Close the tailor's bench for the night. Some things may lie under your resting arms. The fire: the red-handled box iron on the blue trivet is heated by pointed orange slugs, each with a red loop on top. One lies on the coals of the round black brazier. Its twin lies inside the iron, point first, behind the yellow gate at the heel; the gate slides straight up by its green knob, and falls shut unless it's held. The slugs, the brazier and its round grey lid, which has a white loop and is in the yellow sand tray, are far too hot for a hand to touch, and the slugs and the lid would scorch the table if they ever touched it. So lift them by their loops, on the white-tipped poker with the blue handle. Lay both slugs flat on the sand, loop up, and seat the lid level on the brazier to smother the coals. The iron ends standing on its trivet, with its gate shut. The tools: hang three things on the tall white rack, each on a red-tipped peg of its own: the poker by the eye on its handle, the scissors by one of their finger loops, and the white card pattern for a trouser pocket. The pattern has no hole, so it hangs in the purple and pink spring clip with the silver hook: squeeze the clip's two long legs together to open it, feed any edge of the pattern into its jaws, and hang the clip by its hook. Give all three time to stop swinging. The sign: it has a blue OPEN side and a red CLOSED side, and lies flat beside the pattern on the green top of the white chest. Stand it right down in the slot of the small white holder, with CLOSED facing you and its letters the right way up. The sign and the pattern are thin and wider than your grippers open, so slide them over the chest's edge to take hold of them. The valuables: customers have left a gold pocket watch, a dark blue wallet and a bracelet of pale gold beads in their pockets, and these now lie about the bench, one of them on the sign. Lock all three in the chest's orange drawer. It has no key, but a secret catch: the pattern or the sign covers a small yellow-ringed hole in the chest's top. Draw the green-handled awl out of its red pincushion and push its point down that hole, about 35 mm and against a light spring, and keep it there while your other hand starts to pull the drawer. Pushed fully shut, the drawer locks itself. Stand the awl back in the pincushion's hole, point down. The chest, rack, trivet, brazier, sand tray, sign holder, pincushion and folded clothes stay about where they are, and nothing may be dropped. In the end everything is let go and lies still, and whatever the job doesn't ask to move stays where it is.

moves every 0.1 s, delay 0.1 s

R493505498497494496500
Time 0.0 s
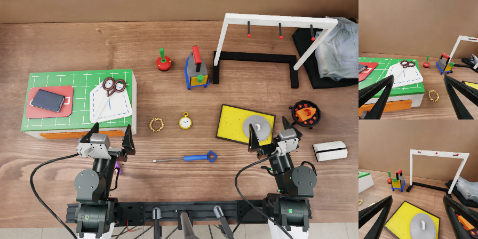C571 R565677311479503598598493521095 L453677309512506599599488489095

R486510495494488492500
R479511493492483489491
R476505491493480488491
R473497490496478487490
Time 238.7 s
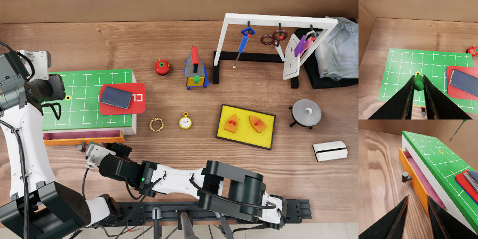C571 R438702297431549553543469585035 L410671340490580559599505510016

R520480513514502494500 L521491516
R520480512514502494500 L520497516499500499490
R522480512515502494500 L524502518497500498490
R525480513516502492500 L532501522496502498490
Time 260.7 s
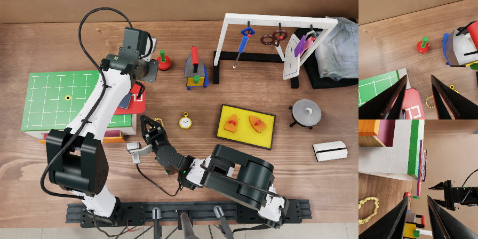C571 R471697320447512584493401510035 L474688359511586550597502476046

L482480474502496499500
L482481473502497499500
L480486468501497499500
L475488460500496499500
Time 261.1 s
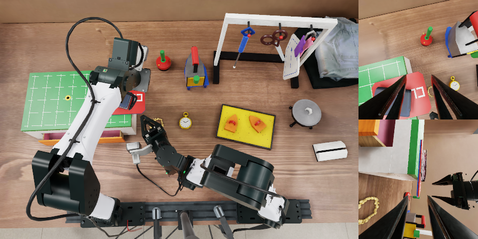C571 R471697320447512584493401510035 L469685351510586550598502478047

L482485472502497499500
L483487472502498499505
L481491468500498499505
L476493460499497499500
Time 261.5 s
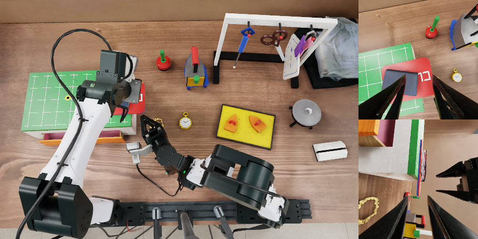C571 R471697320447512584493401510035 L461684340506587549598502483050

L484490473
L485492473502499498500
L483496468501499498500
L478497461500498498500
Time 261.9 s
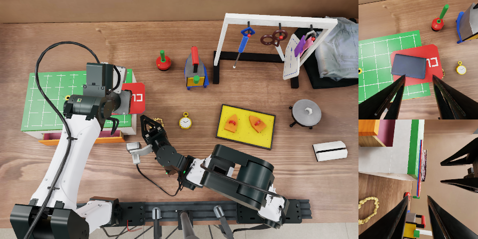C571 R471697320447512584493401510035 L454684330504588548599503487051

L486494473
L486496474501499498505
L483501470499499498505
L478503463499498498500
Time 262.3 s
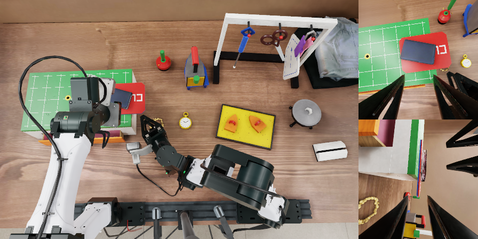C571 R471697320447512584493401510035 L447684321502588547600503491054

L487499475
L488501475501501498500
L484506472500500497500
L479509466499499498500
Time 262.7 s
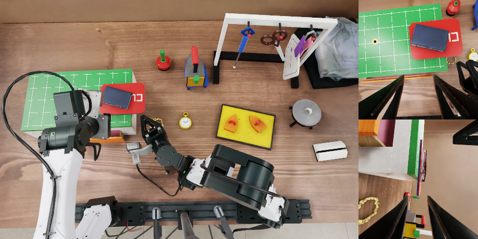C571 R471697320447512584493401510035 L439686312500589545600503495055

L488504477
L489505479501502498500
L485509476500501498500
L480513471500500498500
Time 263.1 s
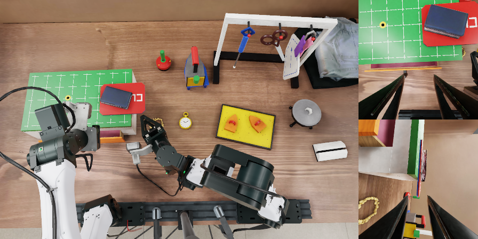C571 R471697320447512584493401510035 L431689304498590543600503500056

L489508480501503498500
L490510483501503498500
L488512484501503498500
L485515483501501499500
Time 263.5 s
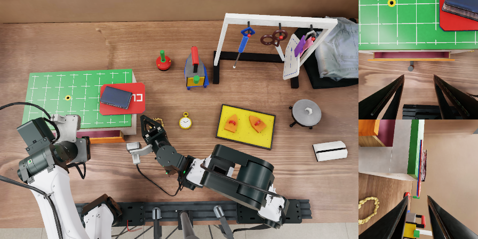C571 R471697320447512584493401510035 L424694296497591540600502503056

L488513487502502499500
L494513495502503499500
L500513501503504498500
L503512504503503498500
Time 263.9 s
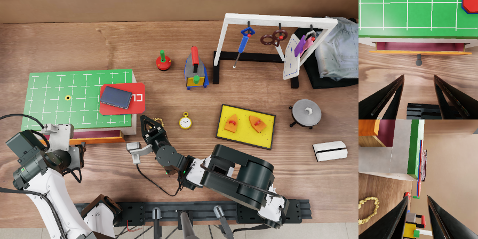C571 R471697320447512584493401510035 L418699292496592539600503505056

L504510503502502498500
L504508503502501498500
L504508503502501498500
L504507503502501498500
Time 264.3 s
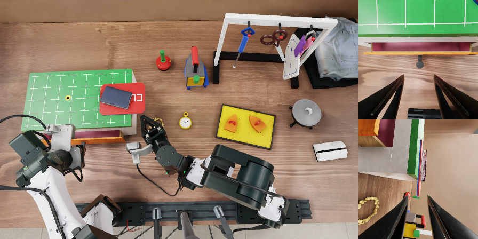C571 R471697320447512584493401510035 L417703293496592540600503503056

L504507503502501498500
L504505503502501498500
L505503502502501498500
L505501501502501498500
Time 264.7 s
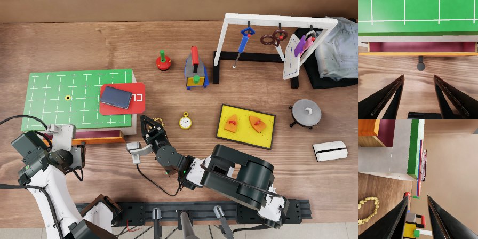C571 R471697320447512584493401510035 L417706294496592539600503503056

L505499501502501498500
L505499501502501498500
L505499502502501498500
L505499502503501498500
L504499501502501498500
L503498501
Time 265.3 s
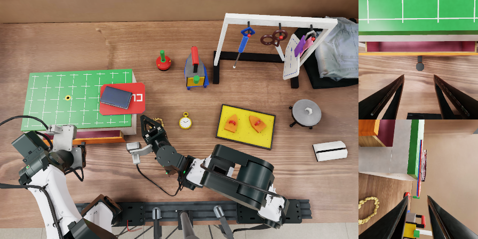C571 R471697320447512584493401510035 L418706294498592540600501503056

L502497501
L501498501
hold
hold
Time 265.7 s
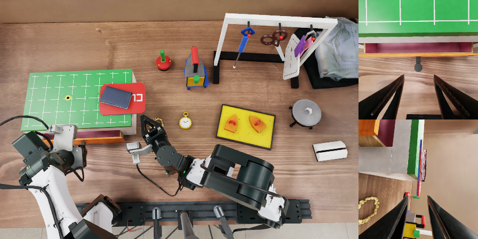C571 R471697320447512584493401510035 L418706294499591541600501502056

hold
L499507503
L499514506
L499515505
L502517503498498498500
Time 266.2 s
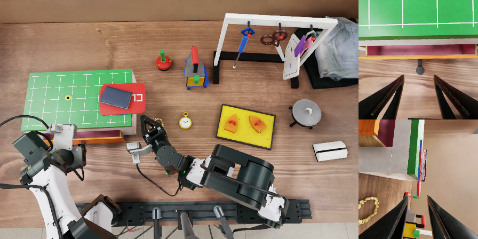C571 R471697320447512584493401510035 L417707296498590542600502502056

L500515504
L500515504499497499500
L501514502498497499500
L501510500498498499500
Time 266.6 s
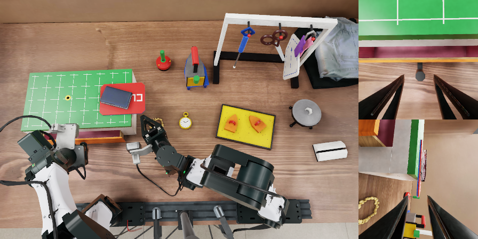C571 R471697320447512584493401510035 L417711297498590543600501502056

L500510500497498499492
L499511502498499500492
L499513502
L500512501
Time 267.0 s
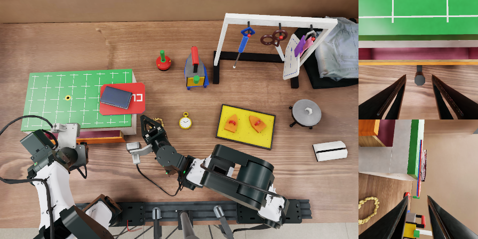C571 R471697320447512584493401510035 L417713299498590544600501502049

L500509500497499499500
L500506499497499500500
L499505499
L499504499
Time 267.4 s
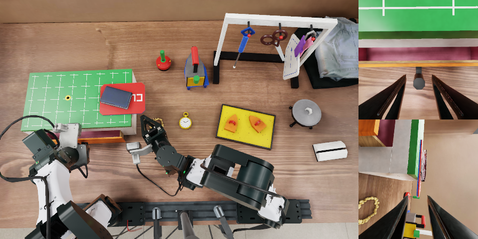C571 R471697320447512584493401510035 L418715299499590543600500502048

L498504499
L498504499
L499503499
L499502499
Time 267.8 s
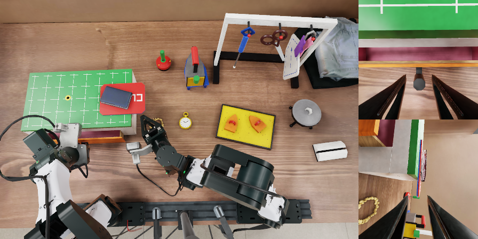C571 R471697320447512584493401510035 L418715299499591542600500502048

hold
L500501500500499500460
L500501500500500500460
L500500500500500499474
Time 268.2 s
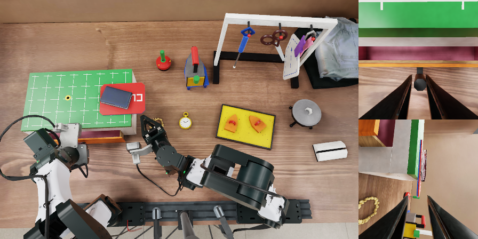C571 R471697320447512584493401510035 L417716299498591541600501503026

L499500499500500500483
L499500499500500500483
L499500499500500500483
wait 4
L500500488
L500500476
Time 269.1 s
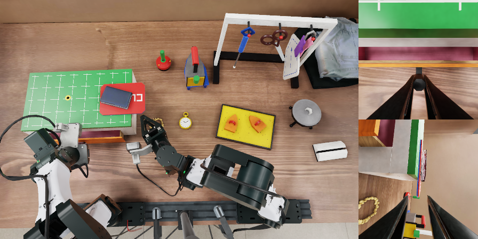C571 R471697320447512584493401510035 L418716299498591542600500503018

L500500467
L500500466
L500500478
L500500480
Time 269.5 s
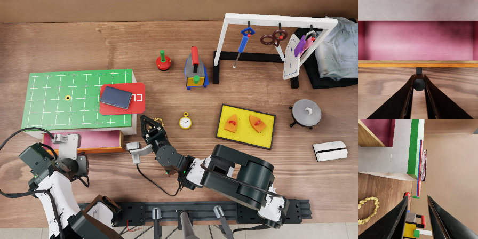C571 R471697320447512584493401510035 L418716289499591542600500503018

L500500480
L500500478500500501490
L500500486
L500500488
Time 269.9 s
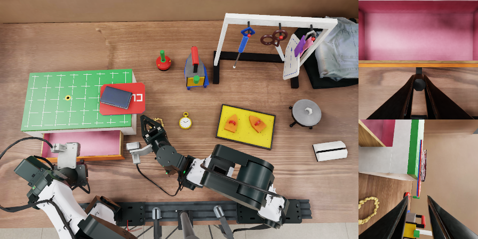C571 R471697320447512584493401510035 L418716283499591542600500503018

L500500488
L500499488
L500499489
L500500490
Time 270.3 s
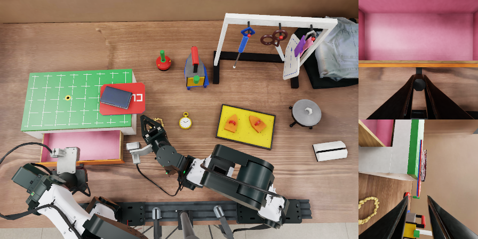C571 R471697320447512584493401510035 L418716279499591542600500503018

L500499490
L500499490
L500499493
L499499496
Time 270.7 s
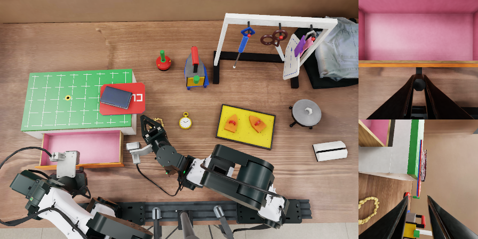C571 R471697320447512584493401510035 L419716277499591542600500503018

L499499496
L499499496
L499499496
L499499496
L499499496
L499499496
L500499499500500501514
L501500501500501500513
L502500500500501500525
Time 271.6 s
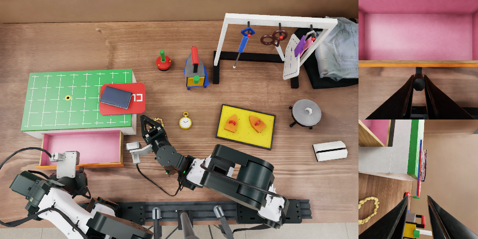C571 R471697320447512584493401510035 L419716277499591542600500503024

L502500501500501500515
L501499501501500500507
L501500500
hold
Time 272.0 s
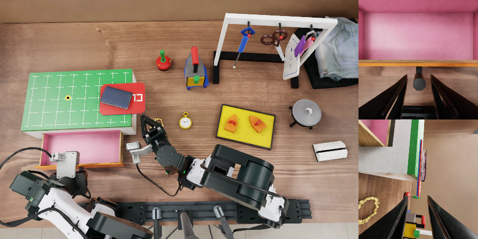C571 R471697320447512584493401510035 L419716277499591542600500503044

L502499501
L501483498
L500467494
L497448503502497503500
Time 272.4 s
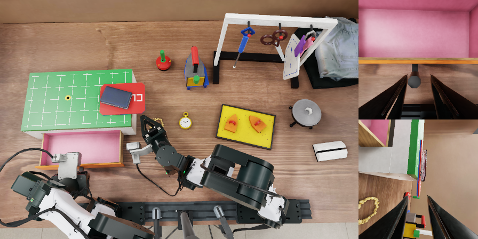C571 R471697320447512584493401510035 L421715275502592540600496504044

L495437514503494506500
L501450527503487505509
L505465534501479502509
L504480526500477499505
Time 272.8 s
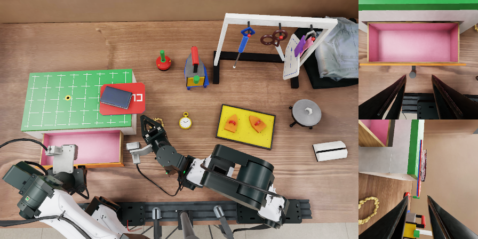C571 R471697320447512584493401510035 L424699280498591542600501503050

L502482525500470498507
L502479530500468500507
L499479526501472500500
L498480528501469500507
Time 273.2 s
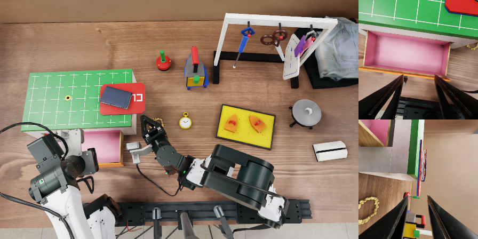C571 R471697320447512584493401510035 L429697288494591540599499516058

L500479532501468501507
L500479530502473502500
L499479531503470502507
L501478534503470503507
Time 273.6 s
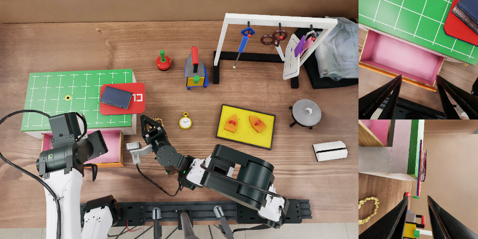C571 R471697320447512584493401510035 L433694297487594533592498539066

L500478531504474503500
L501478531504473503507
L504477533503472502506
L504479531504477502500
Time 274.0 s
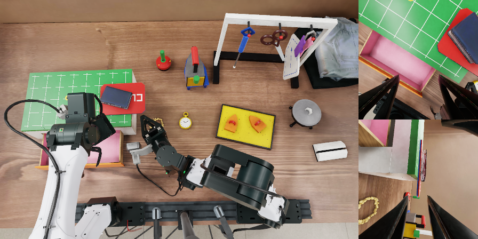C571 R471697320447512584493401510035 L437690307480594528582500558076

L504479533505475502507
L506478535504474502507
L505480533504478503500
L506481533504477503500
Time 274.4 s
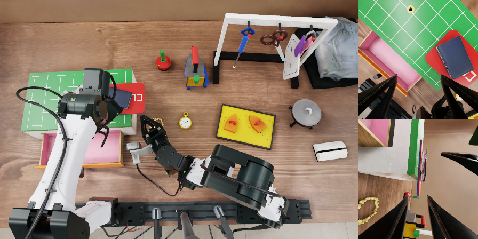C571 R471697320447512584493401510035 L441686316475594522568501573083

L508479535504475503500
L507481534505479502500
L507483531506479502500
L506483527505481502500
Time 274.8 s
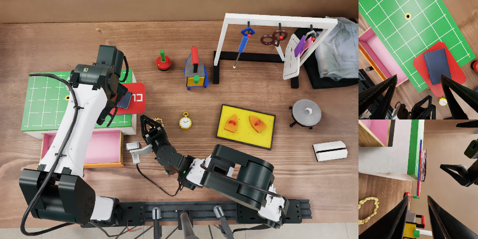C571 R471697320447512584493401510035 L444682325471595515553503585083

L507484529505482503500
L505487525504485503500
L502495519504488503500
L500500515504491503500
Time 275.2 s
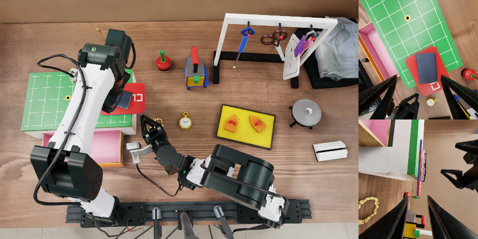C571 R471697320447512584493401510035 L447680332469594511539503592083

L499502512503493503500
L500502511503494503500
L500502511503495503500
L500501512503496503500
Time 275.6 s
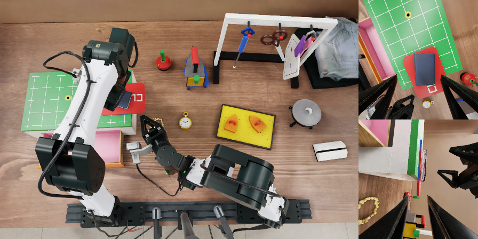C571 R471697320447512584493401510035 L448682334468594508533503594083

L500502513504496503500
L500500513504497503500
L499498510504498503500
L498496509503499503500
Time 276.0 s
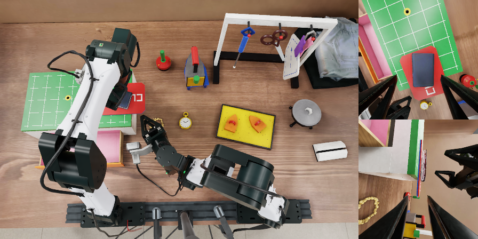C571 R471697320447512584493401510035 L449684335468594507530503595083

L498496508503499503500
L498496508503499503500
L498496508503499503500
L498496507502499503500
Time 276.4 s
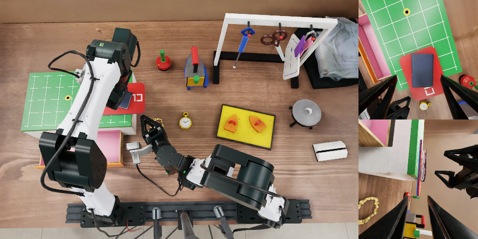C571 R471697320447512584493401510035 L449684336467594508530502595083

L498497505
L499498502
hold
hold
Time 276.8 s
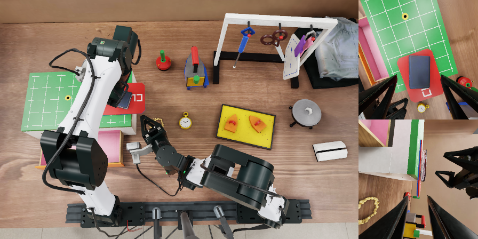C571 R471697320447512584493401510035 L448683337465593510529501596083

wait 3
L501510500
L502518500500500499500
L502522499
L501525494
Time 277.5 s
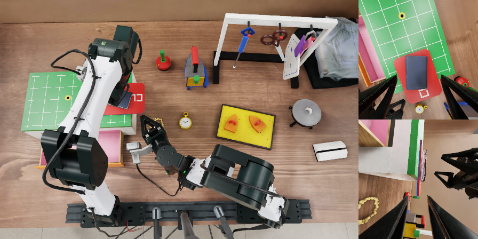C571 R471697320447512584493401510035 L449685339465593512529499596083

L501523494
L501522493
L501519493
L501517494
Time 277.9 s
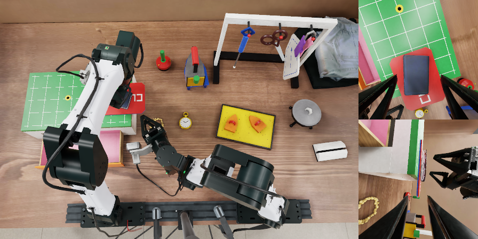C571 R471697320447512584493401510035 L449689339465593512529499596083

L501517494498500499495
L500517494498500499495
L500518493497500500500
L500514493
